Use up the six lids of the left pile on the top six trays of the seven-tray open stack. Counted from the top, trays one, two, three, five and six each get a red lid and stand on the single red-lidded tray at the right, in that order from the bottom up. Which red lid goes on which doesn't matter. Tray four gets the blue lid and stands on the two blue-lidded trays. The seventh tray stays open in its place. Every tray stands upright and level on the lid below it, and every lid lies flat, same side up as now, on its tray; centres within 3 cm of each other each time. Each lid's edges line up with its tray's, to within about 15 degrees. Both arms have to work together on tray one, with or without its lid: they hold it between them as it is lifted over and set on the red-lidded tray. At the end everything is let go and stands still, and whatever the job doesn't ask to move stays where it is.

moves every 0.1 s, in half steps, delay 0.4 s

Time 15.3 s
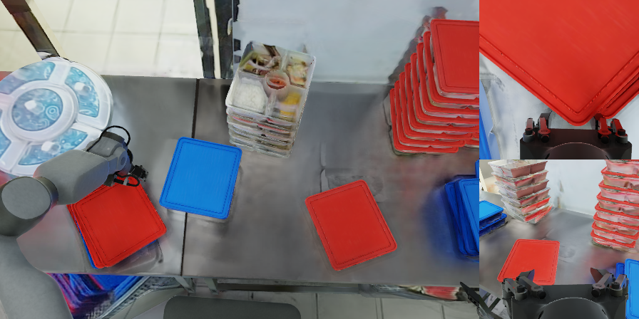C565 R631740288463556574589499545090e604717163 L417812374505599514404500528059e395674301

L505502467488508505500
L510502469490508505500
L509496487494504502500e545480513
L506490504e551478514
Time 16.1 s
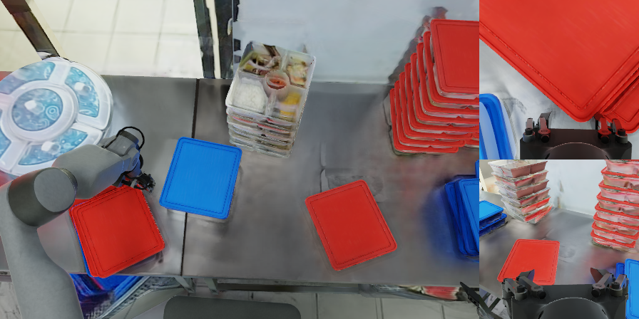C565 R631740288463556574589499545090e604717163 L423812364501600501407501537059e406668305

L500440502e529448488
L492480503
L493504492
L498504494
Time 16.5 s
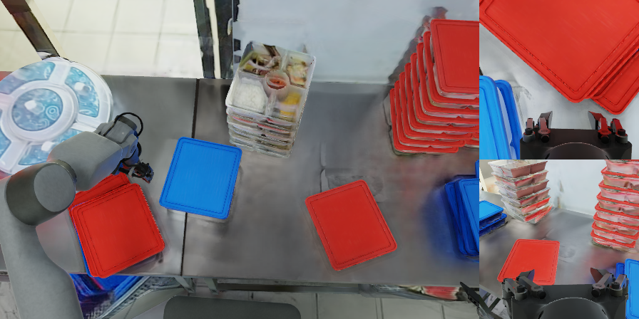C565 R631740288463556574589499545090e604717163 L424797368501600501407501537059e409660304

L498502496
L498502496
L498502498
L496502498
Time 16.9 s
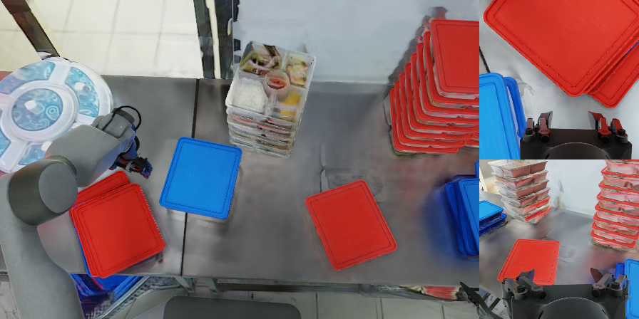C565 R631740288463556574589499545090e604717163 L423792368501600501407500538059e412654302

L496502498
hold
hold
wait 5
L500500498e500498500
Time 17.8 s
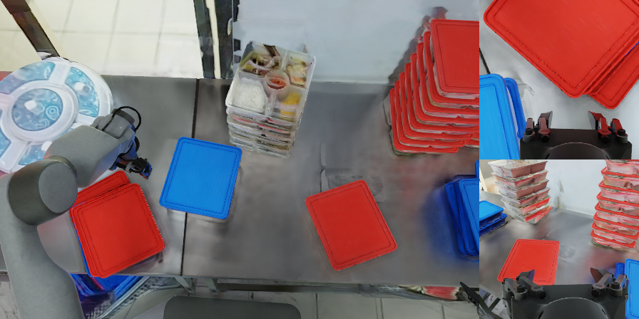C565 R631740288463556574589499545090e604717163 L423792368501600501407500537059e412654302

L500498494500494496500e496496496
L499494488497490492500e489492493
L497488484497484490500e481488489
L498484478497480484500e477484486
L498482474496476480500e473482482
L500480472496470476500e466480479
L506474473496466474500e462480475
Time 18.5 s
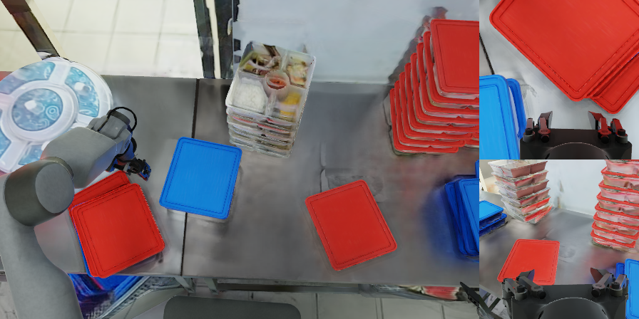C565 R631740288463556574589499545090e604717163 L423792366505600500405504532059e411653301

L506468473496462470500e459478469
L508462477495460466500e457478465
L509458481497456462500e453480462
L511450489499452460500e451480458
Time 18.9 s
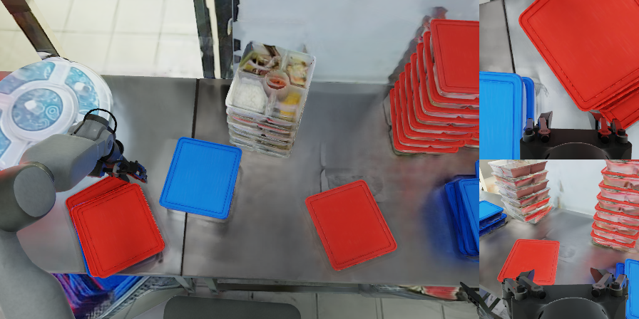C565 R631740288463556574589499545090e604717163 L424788361521598500403520512059e405650297

L508446495499448458500e448482454
L506438504498446454500e448484450
L497434510500444452500e446488448
L489430515500442452500e446490444
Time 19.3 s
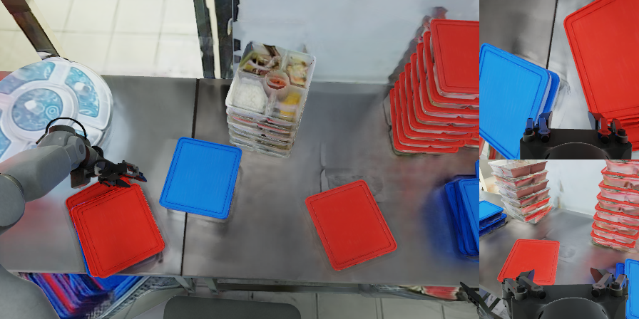C565 R631740288463556574589499545090e604717163 L426780357544589508413545482059e395646290

L477430520500438450500e445494442
L468430525502438448500e447500440
L454434522502436448500e447504440
L439440521500436448500e449508438
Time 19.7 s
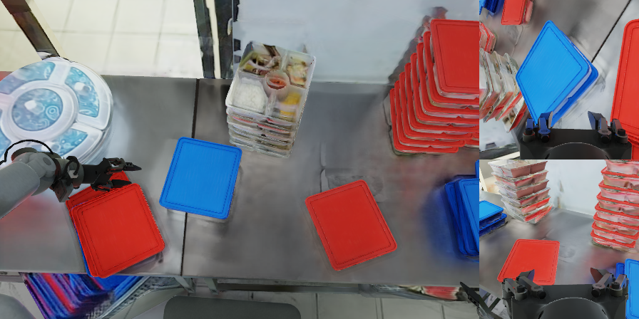C565 R631740288463556574589499545090e604717163 L426767360564570531447570452059e384644280

L429448514500436448500e451512440
L418460508500434448500e455518439
L413476497496436448500e457522441
L413492487494438448500e459526443
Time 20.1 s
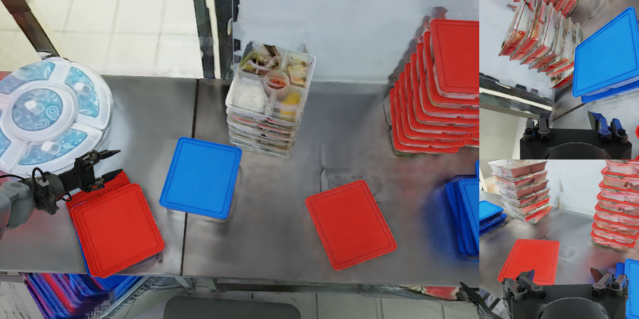C565 R631740288463556574589499545090e604717163 L417753366564544563504580440059e373644268

L414506477494438450500e462530447
L419524466490440451500e466534450
L428540455488444451500e468536452
L440550449486448455500e471538456
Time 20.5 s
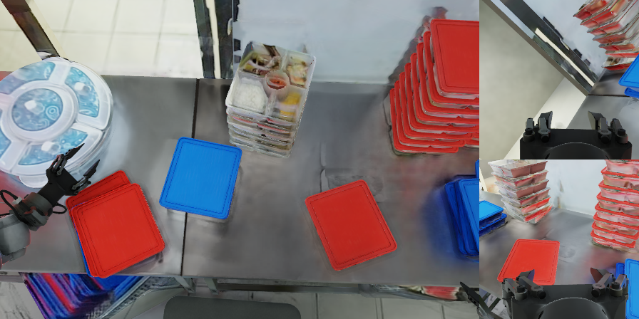C565 R631740288463556574589499545090e604717163 L398746367539525589559567455059e364648256

L455562439484450455500e475538462
L471566436483454457500e477540466
L487572433483458459500e480540469
L499570434483462463500e484538473
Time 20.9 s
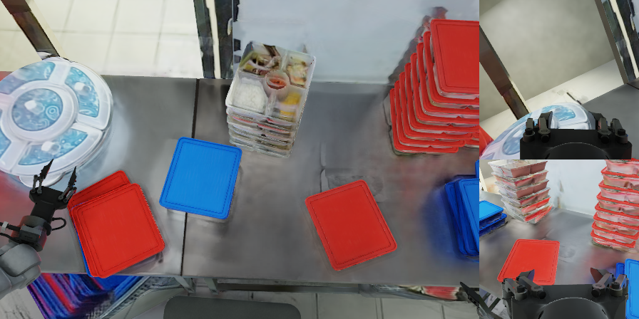C565 R631740288463556574589499545090e604717163 L380753359505525597592537486059e357655247

L511568433481468465500e486536477
L519562436482472469500e488532479
L524556442484476473500e491530483
L528550448486480475500e493528487
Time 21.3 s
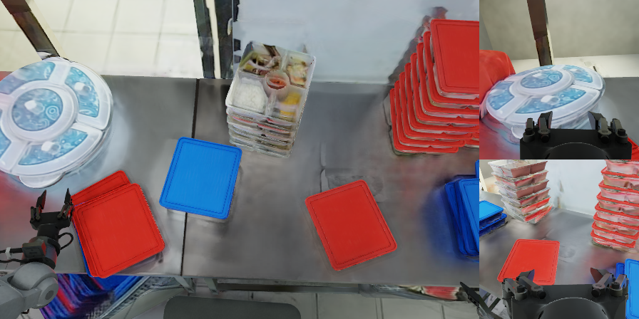C565 R631740288463556574589499545090e604717163 L373768345482539590598507516059e352664240

L527540456486484479500e495522490
L523528466489488485500e495518492
L518518477493492490500e498514494
L513510487498494494500e498510498
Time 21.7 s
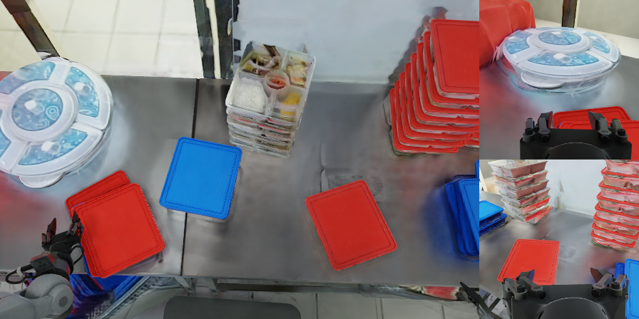C565 R631740288463556574589499545090e604717163 L377782332475555580593490536059e350670236

L506502498e500504500
L502498502
hold
hold
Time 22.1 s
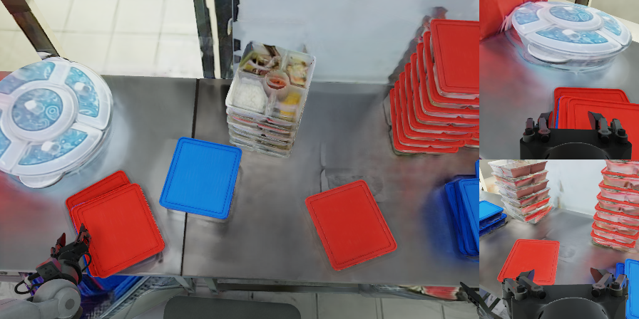C565 R631740288463556574589499545090e604717163 L381788325475563573588484544059e349674234

hold
hold
hold
hold
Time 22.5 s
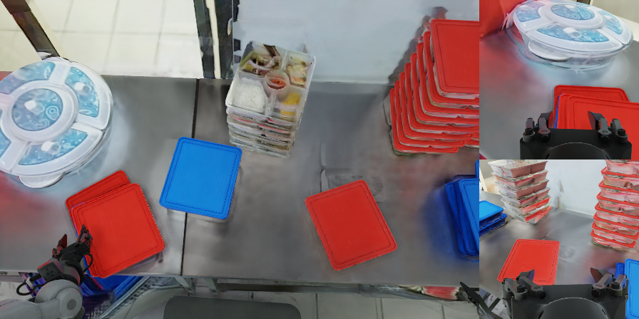C565 R631740288463556574589499545090e603717163 L382788325475564573588483545059e349674234

hold
R472508506
R443516512498496502500
R431518513498494502500e490476477
R433518513e490466473
R428528508496496502500
R430526507496494502500
R433520511498496502492e495484488
R429518516500496502492e495478486
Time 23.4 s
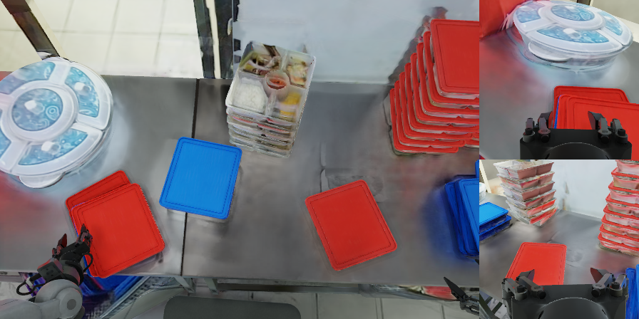C565 R622741291462555574589500546090e602716161 L382788325475563573588483545059e349674235

R431524509496494502494
R431522509496494502491
R429520514498496502492
R431518513500496502494e502482496
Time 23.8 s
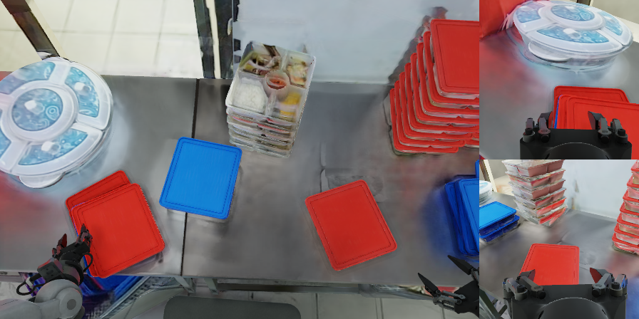C565 R609745294460556573588501548086e600713158 L382788325475563573588483545059e349674235

R431518513500496502491e506474498
R427524510496494502492
R427520510496494502494
R429518512498494502491
